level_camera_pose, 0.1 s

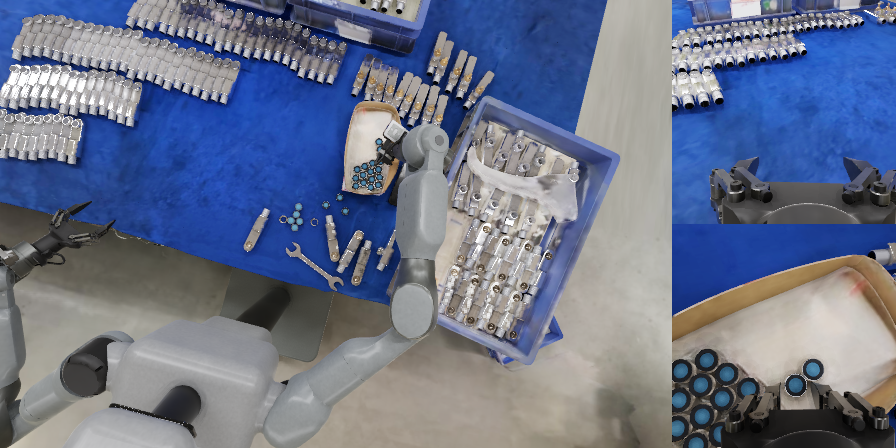R 140 1005 267, -20 96 22, 53 -8 84, 33. L -664 933 70, 51 58 64, 80 -3 -60, 89. Camera 1053, 0 100 4, 100 0 0
R535751317480596522553492584033 L334733268551558564580497440089

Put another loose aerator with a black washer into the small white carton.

R535751317481596522553491584033
